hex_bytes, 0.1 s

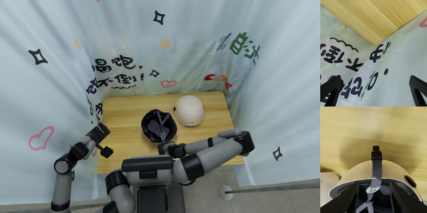R 18 1078 285, -6 92 38, -98 3 -22, 41. L -318 815 285, -6 82 57, -74 35 -58, 89. Camera 1221, -1 88 47, 100 2 0

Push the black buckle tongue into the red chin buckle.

82F82280C7E67FF8148C780080080080080080001F
